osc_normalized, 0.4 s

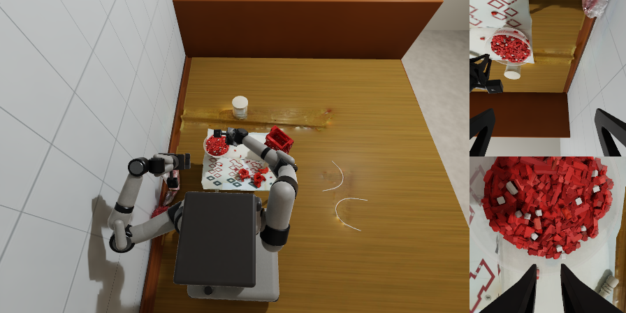R 527 50 95, 15 31 -94, 99 -4 14, 22. L 281 258 352, 55 0 -83, -1 100 -1, 89. Camera -194 -30 1315, 46 3 -89, 3 -100 -2

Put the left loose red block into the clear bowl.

[-0.021, -0.213, -0.269, 0.049, 0.165, -0.081, 0.52, 0.000, 0.000, 0.000, 0.000, 0.000, 0.000, -0.99]
